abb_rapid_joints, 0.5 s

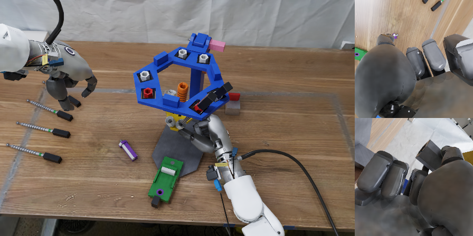R joints -60 -15 -24 -84 -5 29 -9, 531 28 162, 27 96 1, -96 27 0, 31, tips -31 -146 235, -29 -188 237, -7 -141 131, 15 -145 126, 32 -144 124. L joints 0 88 46 -127 10 -9 -51, 481 266 286, 2 27 -96, 92 -37 -8, 37, tips -51 137 238, -49 183 238, -18 134 146, 1 139 144, 16 150 121. Camera 2 10 853, 61 3 -79, 5 -100 1
T_ROB_R: MoveAbsJ [-60.2,-14.9,-23.8,-83.9,-4.8,29.4,-9.2], vmax, fine, tool0;
T_ROB_R: g_MoveTo 31.5;
T_ROB_R: Set_thumb [-30.9,-146.0,234.7];
T_ROB_R: Set_index [-28.5,-188.5,237.0];
T_ROB_R: Set_middle [-6.7,-140.7,131.4];
T_ROB_R: Set_ring [15.2,-145.2,126.4];
T_ROB_R: Set_little [31.7,-144.2,124.2];
T_ROB_L: MoveAbsJ [0.3,88.4,46.3,-126.8,10.1,-9.0,-51.2], vmax, fine, tool0;
T_ROB_L: g_MoveTo 37.0;
T_ROB_L: Set_thumb [-50.6,137.4,238.3];
T_ROB_L: Set_index [-48.7,182.6,238.4];
T_ROB_L: Set_middle [-17.5,134.4,146.0];
T_ROB_L: Set_ring [1.3,138.5,143.5];
T_ROB_L: Set_little [16.1,149.6,121.4];

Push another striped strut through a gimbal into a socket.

T_ROB_R: g_MoveTo 0.0;
T_ROB_R: Set_thumb [-31.2,-145.3,234.9];
T_ROB_R: Set_index [-28.4,-187.9,236.8];
T_ROB_R: Set_little [31.7,-144.1,124.4];
T_ROB_L: MoveAbsJ [50.5,88.4,8.3,-129.7,29.8,-3.0,-45.9], vmax, fine, tool0;
T_ROB_L: g_MoveTo 39.4;
T_ROB_L: Set_thumb [-50.5,137.7,238.3];
T_ROB_L: Set_index [-48.6,182.3,238.3];
